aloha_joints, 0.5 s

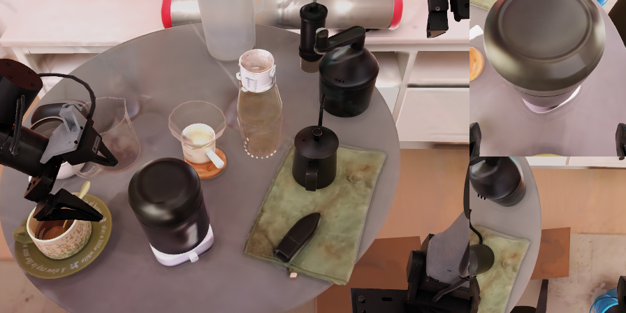R joints -12 78 98 -84 -7 -12, 276 -437 304, 46 3 -89, 3 -100 -2, 98. L joints -62 73 51 -29 18 20, 117 74 159, 2 -69 -73, -100 -3 1, 97. Camera -254 -202 684, 63 12 -77, 8 -99 -9
[-1.082, 1.272, 0.899, -0.498, 0.311, 0.343, 0.99, -0.210, 1.354, 1.717, -1.473, -0.122, -0.202, 1.00]

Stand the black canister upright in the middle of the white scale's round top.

done
